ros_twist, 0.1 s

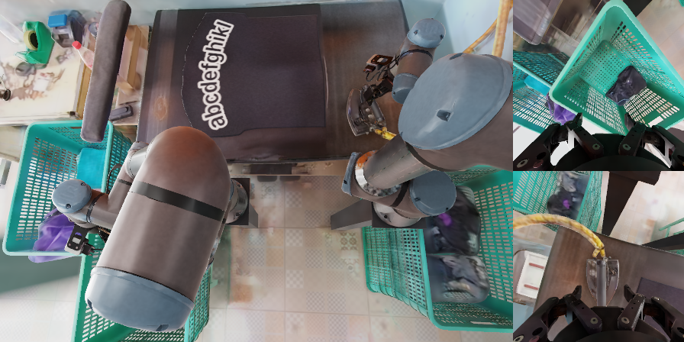R 359 -254 152, 0 0 -100, -29 96 0, 87. L -115 648 181, -24 28 -93, -76 -65 0, 88. Camera -134 98 1036, 25 8 -96, 2 -100 -8

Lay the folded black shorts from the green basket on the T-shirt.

right_twist: {linear: {x: 0.000, y: 0.000, z: 0.000}, angular: {x: 0.00, y: 0.00, z: 0.00}}
right_gripper: {position: 0.087}
left_twist: {linear: {x: -0.051, y: 0.109, z: -0.080}, angular: {x: -0.05, y: -0.04, z: 0.00}}
left_gripper: {position: 0.088}
